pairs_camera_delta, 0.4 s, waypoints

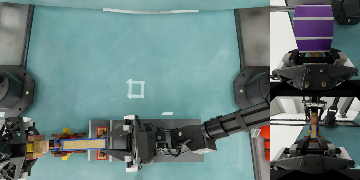R -84 156 532, -99 9 15, -5 -98 21, 31. L -284 159 506, 0 22 97, -3 -97 22, 63. Camera 668, 1 -21 -98

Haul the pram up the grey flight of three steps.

R: position x=-2 y=-2 z=-15 rotation rx=+0.1 ry=+5.1 rz=-1.0 grip=-31 | L: position x=+0 y=-3 z=+3 rotation rx=+1.1 ry=-0.4 rz=+0.0 grip=-41
